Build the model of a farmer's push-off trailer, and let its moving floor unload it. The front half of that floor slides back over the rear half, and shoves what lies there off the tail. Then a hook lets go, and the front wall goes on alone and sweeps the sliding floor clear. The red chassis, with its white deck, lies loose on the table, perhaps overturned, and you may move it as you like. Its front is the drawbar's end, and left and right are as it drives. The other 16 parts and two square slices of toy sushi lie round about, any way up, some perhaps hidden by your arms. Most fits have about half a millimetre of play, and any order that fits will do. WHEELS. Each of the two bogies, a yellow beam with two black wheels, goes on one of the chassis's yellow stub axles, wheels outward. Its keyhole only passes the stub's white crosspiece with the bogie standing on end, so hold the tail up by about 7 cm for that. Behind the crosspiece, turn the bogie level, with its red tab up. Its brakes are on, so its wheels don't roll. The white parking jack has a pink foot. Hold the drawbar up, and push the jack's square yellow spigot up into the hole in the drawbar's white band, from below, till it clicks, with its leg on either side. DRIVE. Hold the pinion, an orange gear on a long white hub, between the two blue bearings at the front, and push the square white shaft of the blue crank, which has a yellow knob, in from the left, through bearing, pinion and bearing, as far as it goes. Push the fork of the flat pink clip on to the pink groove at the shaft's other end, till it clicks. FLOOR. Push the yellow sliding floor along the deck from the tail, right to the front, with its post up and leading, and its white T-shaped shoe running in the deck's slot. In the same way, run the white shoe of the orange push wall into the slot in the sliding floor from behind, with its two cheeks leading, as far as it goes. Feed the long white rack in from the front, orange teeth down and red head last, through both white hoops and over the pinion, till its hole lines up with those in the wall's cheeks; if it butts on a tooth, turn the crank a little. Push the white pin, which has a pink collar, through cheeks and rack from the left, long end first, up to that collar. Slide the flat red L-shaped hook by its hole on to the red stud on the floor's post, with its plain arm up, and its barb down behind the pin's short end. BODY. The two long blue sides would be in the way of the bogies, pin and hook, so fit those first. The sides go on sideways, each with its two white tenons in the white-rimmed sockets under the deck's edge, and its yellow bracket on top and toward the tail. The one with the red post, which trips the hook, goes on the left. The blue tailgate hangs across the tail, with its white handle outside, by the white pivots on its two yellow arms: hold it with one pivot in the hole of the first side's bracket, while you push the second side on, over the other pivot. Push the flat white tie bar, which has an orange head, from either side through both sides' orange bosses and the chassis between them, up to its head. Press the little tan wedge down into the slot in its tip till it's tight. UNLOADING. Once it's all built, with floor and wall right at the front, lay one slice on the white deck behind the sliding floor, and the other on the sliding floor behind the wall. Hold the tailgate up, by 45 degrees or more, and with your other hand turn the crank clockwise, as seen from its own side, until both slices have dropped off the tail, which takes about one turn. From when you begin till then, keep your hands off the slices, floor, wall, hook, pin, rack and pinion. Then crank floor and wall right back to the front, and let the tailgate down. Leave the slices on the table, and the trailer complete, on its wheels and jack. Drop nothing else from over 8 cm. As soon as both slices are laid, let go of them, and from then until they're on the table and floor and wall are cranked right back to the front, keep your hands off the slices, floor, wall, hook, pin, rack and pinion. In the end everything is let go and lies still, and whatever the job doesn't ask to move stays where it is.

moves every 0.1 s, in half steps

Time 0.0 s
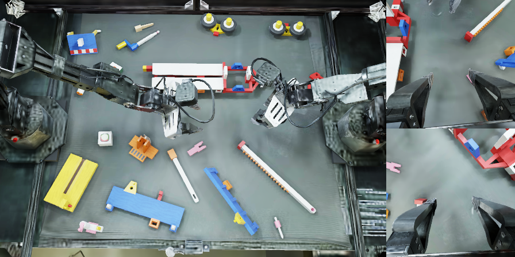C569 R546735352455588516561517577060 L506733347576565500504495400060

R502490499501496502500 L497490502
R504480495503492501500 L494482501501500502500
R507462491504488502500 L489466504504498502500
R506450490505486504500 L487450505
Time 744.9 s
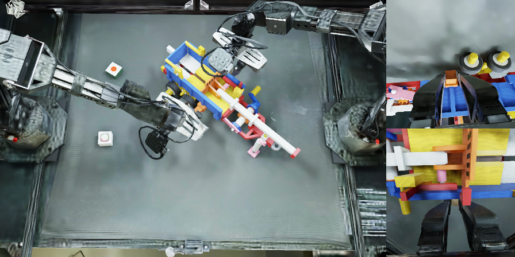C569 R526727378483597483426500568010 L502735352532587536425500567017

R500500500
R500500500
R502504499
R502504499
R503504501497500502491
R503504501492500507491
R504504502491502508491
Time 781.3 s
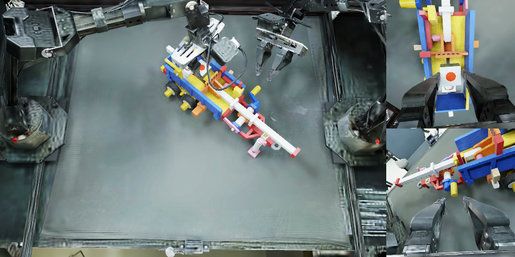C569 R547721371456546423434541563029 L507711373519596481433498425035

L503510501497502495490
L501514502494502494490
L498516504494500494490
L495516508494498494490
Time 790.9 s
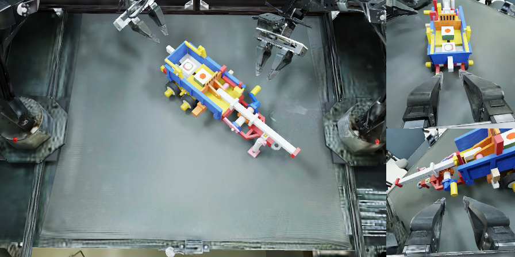C569 R547721372456546423434541563029 L479714398565550442433500425027

R493508492 L506510494
R493508488 L508510493499500498500
R491510482500496500500 L509512495
R491510482 L507512496499502498500
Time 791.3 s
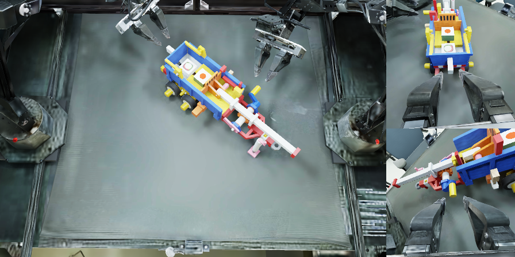C569 R546722371455547424434540563029 L481716397565549441434499425027

R491510482 L506512494
R492510484 L506510494498500497500
R492512484 L506510494
R492512484 L508510493
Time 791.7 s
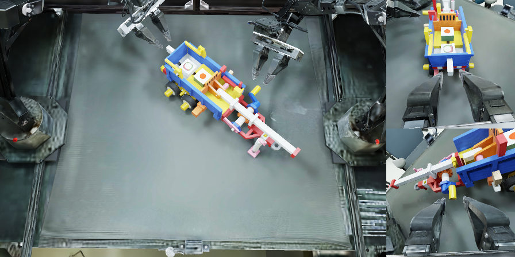C569 R545723369456547424434540563029 L482717396565547441434498425027

R491512482 L511508491
R493510481 L511508491
R493510481 L512508493
R493510481 L510508494
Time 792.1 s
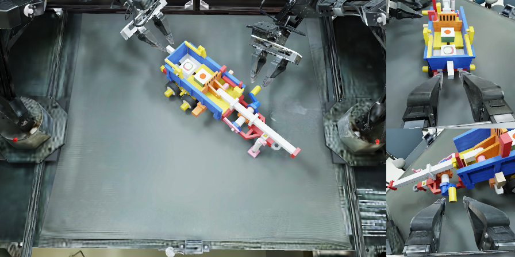C569 R544724367456547424434540563029 L483719394565547441434498425027

R493510481 L509508492
R493510481 L508508493
R493510481 L509508492
R493510481 L510508494
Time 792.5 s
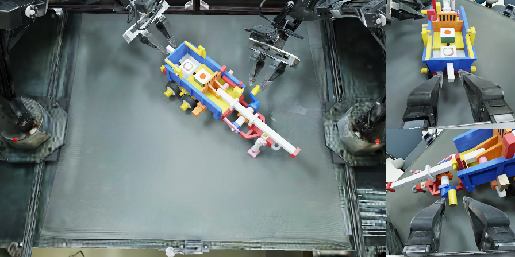C569 R543725366456547424434540563029 L485720393565547441434498425027

R496508486 L507506496
R497506488
R499504491
R499506491
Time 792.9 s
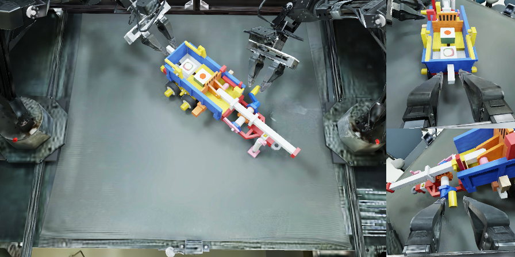C569 R542726365456547424434540563029 L486720393565547441434498425027

R499504491
R499504491
R500504493
hold
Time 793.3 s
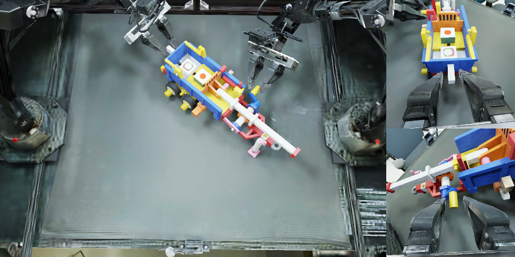C569 R542726364456547423433541563029 L486720393566547441434499425027

R501502497502500499494 L500500500500500500494
R500500500502500499494 L500500500500500500494
R500498500503500501489 L501498502500500500489
R500498500500500500489 L500500500500500500489
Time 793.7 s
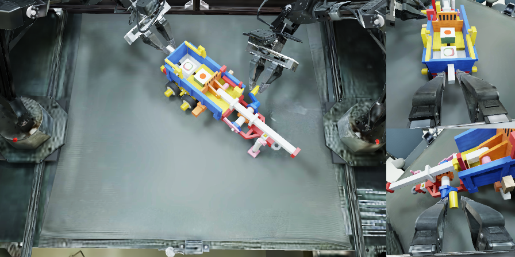C569 R542726364457547423433541563018 L486720393566547441434499425016

R501498502500500500489 L500500500500502500490
R500498500500500500492 L500500500500500500493
R501498502501500502493 L500500500500500500494
R501498502500500500495 L500500500500500500495
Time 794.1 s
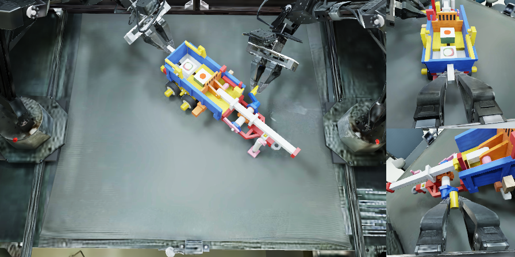C569 R543726364457547423433541562012 L486720393565547441433499425010

R500498500500500500495 L501498502500500500495
R501498502501500502504 L500500500500500500504
hold
hold
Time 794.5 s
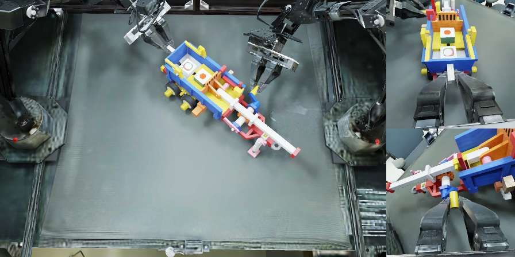C569 R543726364457547423433541562012 L486720393565547441433499425010

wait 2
L499492503508500509507
L498484504516500519500
L498478504523500523500
L499472503528502523500
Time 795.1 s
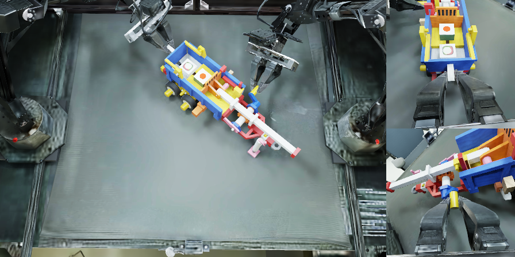C569 R543726364457547423433540562012 L485720392559558444434496425011

L499470505528500523500
L500466504528502523500
L501466502527502521500
L504466502528502520500
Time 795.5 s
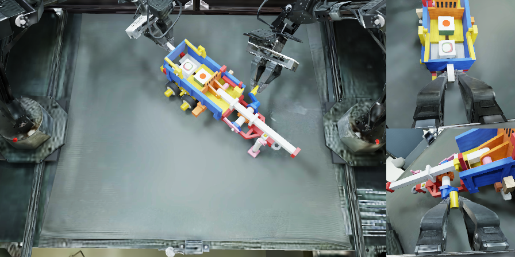C569 R543726364457547423433540562012 L485717393549574453434496425011

L504464500528502520500
L504466500527502521500
L508464498527502521500
L509464495527502521500
